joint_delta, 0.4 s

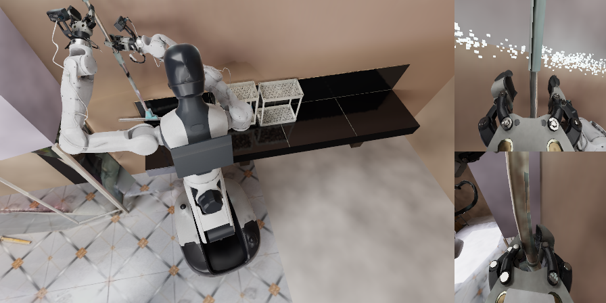R joints 15 -104 43 -63 -12 3 35, 435 293 782, 29 95 11, 95 -29 -8, 18. L joints 92 13 -154 -105 -33 19 -14, 409 316 955, 84 -27 47, -39 -91 18, 69. Camera -772 68 1480, 52 -16 -84, -31 -95 -1

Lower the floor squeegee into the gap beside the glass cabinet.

R500500500500500500500482 L510525503530485477520501
